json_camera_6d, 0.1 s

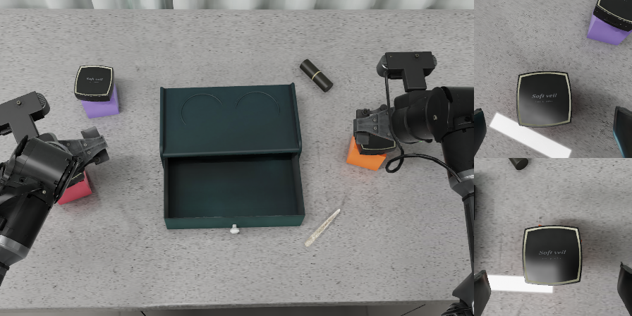R 249 -52 829, -6 1 100, 100 -6 6, 99. L -277 2 774, -27 -6 96, 89 -39 22, 99. Camera 854, 3 -43 -90
{"right": {"position": [0.249, -0.052, 0.829], "rotation": [-0.064, -0.998, 0.009, 0.996, -0.063, 0.065], "gripper": 0.099}, "left": {"position": [-0.277, 0.002, 0.774], "rotation": [-0.359, -0.919, -0.163, 0.893, -0.389, 0.225], "gripper": 0.099}}

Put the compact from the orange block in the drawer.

{"right": {"position": [0.246, -0.042, 0.869], "rotation": [-0.069, -0.993, 0.093, 0.996, -0.063, 0.069], "gripper": 0.099}, "left": {"position": [-0.277, 0.004, 0.773], "rotation": [-0.359, -0.919, -0.163, 0.893, -0.389, 0.225], "gripper": 0.099}}
